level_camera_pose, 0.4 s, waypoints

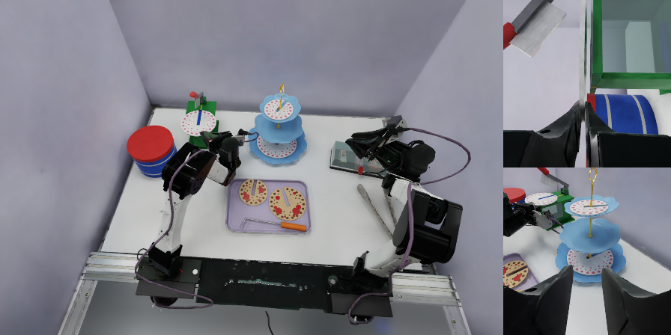R 334 647 561, -75 -12 65, 66 0 75, 31. L -177 787 701, -47 1 88, 1 100 0, 4. Camera 921, 1 83 56, 100 -1 0
R584662390425488565566500575031 L456697425453501588501600500004

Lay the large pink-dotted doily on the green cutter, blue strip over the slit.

R584662390425488565566500575032 L456697426453499588500600501001
